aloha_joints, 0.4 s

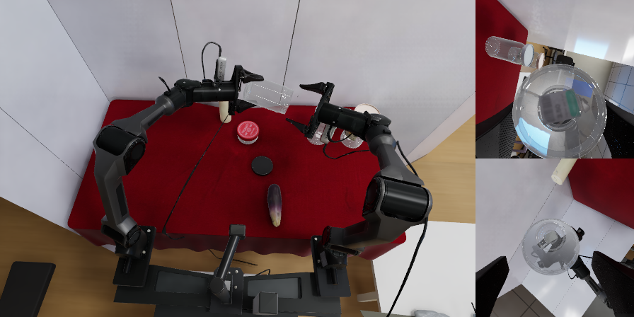R joints -13 84 -54 85 64 32, 362 -183 344, 53 82 -23, -76 33 -56, 98. L joints -24 114 -89 -89 47 2, 419 -60 335, 27 -94 -22, 27 -14 95, 82. Camera -195 -33 976, 50 3 -87, 5 -100 0
[-0.417, 1.988, -1.560, -1.551, 0.815, 0.027, 0.82, -0.235, 1.460, -0.942, 1.482, 1.116, 0.558, 0.99]

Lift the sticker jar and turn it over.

[-0.417, 1.991, -1.569, -1.550, 0.820, 0.023, 0.69, -0.212, 1.469, -0.939, 1.497, 1.093, 0.550, 1.00]
